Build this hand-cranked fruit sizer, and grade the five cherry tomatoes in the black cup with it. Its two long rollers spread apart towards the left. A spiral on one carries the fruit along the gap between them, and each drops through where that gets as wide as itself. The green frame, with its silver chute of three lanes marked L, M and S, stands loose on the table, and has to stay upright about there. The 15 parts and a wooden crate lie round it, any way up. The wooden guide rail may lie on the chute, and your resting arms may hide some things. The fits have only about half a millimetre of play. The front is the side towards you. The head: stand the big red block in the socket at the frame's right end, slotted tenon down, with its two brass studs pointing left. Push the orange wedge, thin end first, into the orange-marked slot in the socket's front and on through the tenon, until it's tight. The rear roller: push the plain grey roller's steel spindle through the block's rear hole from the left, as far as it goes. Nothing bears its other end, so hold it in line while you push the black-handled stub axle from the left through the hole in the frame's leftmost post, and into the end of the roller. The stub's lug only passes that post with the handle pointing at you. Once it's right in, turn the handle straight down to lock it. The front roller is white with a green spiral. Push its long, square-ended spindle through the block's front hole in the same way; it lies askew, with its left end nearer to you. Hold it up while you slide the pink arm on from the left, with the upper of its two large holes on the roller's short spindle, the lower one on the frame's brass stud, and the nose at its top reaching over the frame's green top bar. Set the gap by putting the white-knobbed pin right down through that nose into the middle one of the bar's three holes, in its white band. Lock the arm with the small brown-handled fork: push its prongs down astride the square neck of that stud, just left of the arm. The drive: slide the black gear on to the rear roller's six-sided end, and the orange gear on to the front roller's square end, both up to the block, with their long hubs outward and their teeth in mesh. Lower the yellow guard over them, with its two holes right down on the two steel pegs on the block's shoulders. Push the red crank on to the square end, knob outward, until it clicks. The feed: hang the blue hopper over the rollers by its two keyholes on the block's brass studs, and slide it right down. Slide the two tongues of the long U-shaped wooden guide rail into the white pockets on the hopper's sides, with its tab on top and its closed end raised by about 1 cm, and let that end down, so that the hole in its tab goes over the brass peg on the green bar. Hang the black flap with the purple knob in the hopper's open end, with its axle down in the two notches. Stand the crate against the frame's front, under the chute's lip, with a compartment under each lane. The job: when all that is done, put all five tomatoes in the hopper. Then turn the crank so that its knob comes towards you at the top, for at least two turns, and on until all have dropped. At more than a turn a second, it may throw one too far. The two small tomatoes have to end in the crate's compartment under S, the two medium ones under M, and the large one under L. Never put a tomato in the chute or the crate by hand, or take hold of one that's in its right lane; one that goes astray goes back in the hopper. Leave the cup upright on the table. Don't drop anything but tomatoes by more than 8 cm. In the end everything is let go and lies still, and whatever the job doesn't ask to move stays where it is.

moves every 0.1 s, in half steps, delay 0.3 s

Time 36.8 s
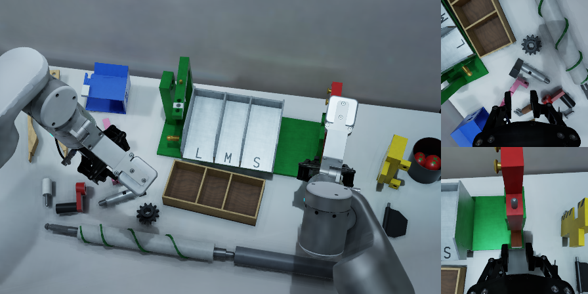C560 R542740377516571569598495482024e567713264 L458735371523597508437522425026e401664298

L510512502498534514500
L513512504498534516500e555476518
L511516504500534514500e555474516
L505514507502532516500
